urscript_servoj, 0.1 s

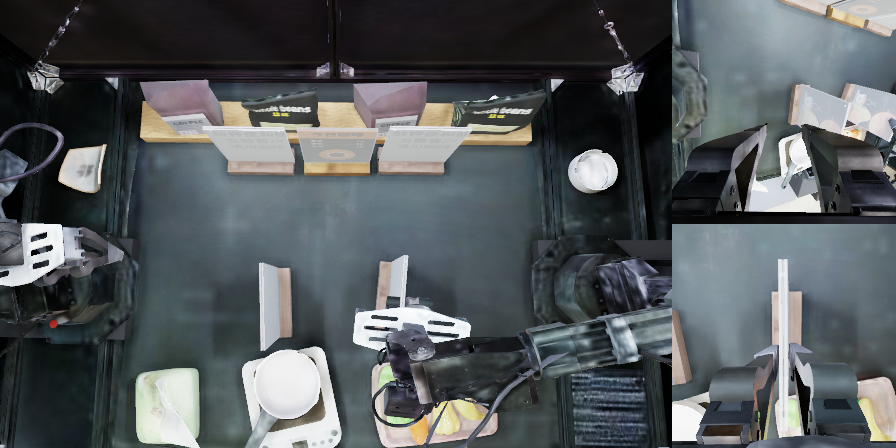R joints 12 4 6 -16 83 -69, -23 -101 186, 27 -2 -96, -10 -100 -1, 6. L joints 19 -54 36 -2 82 -82, 40 302 286, 10 -42 -90, 14 -89 43, 31. Camera 3 -1 865, 14 0 -99, 1 -100 0
servoj([0.2177, 0.0692, 0.1087, -0.2715, 1.4535, -1.1991]) # right
rq_move(231) # right
servoj([0.3292, -0.9363, 0.6211, -0.0394, 1.4377, -1.4247]) # left
rq_move(126) # left

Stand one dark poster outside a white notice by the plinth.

servoj([0.2153, 0.0725, 0.0950, -0.2698, 1.4691, -1.2069]) # right
rq_move(255) # right
rq_move(123) # left
